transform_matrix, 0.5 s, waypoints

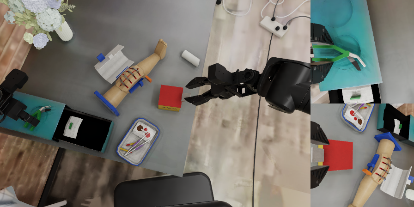R 454 -125 125, 16 62 -77, 97 -24 0, 44. L 417 482 100, -9 6 -99, -54 -84 -1, 33. Camera 190 35 901, 29 -3 -96, -11 -99 0
right matrix: 0.185 0.970 0.156 0.454 0.743 -0.242 0.624 -0.125 0.644 0.001 -0.765 0.125; gripper: 0.044
left matrix: 0.840 -0.536 -0.086 0.417 -0.532 -0.844 0.063 0.482 -0.106 -0.007 -0.994 0.100; gripper: 0.033

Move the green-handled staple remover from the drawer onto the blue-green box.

right matrix: 0.186 0.970 0.156 0.454 0.742 -0.243 0.625 -0.125 0.644 -0.001 -0.765 0.125
left matrix: 0.842 -0.534 -0.073 0.419 -0.531 -0.845 0.057 0.481 -0.093 -0.010 -0.996 0.088; gripper: 0.054
